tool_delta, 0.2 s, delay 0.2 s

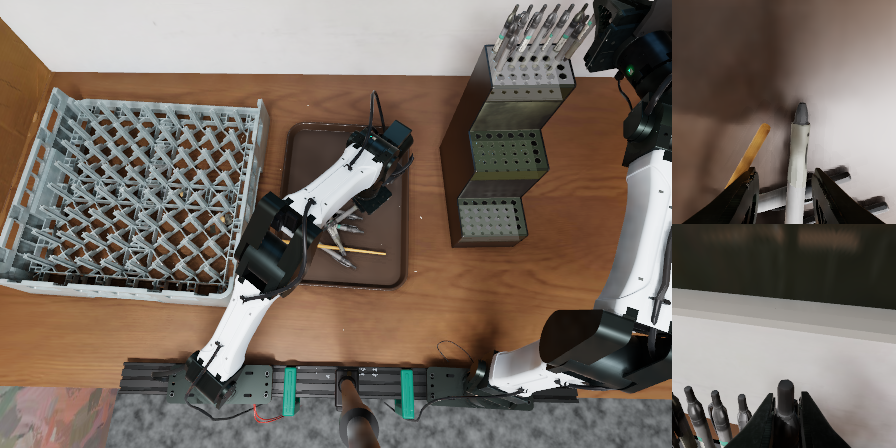R 363 438 474, -18 15 97, 98 -1 19, 10. L 45 862 367, -9 99 11, 66 14 -74, 25. Camera 906, -1 94 34, 100 1 0

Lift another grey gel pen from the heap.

R483503505500497502490 L501502499500499500499
